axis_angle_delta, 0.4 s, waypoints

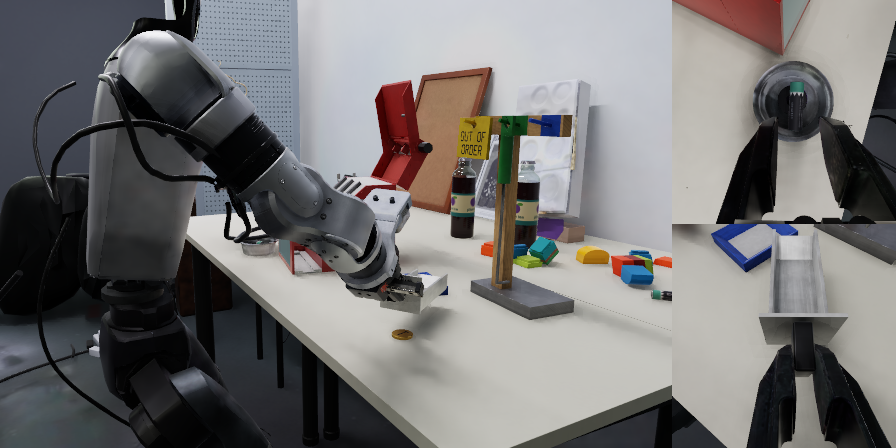R 221 -288 60, 64 49 -60, 60 -80 -2, 12. L 197 225 75, 14 -51 -85, -96 -29 2, 27. Camera -95 -803 259, 42 89 -19, 91 -42 -1

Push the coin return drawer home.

right position: -3.6 15.9 -1.4; rotation: 0.03 -0.03 1.00 29.8; gripper: 0.0
left position: 0.1 0.0 0.2; rotation: 0.22 -0.70 -0.68 0.2; gripper: 2.8
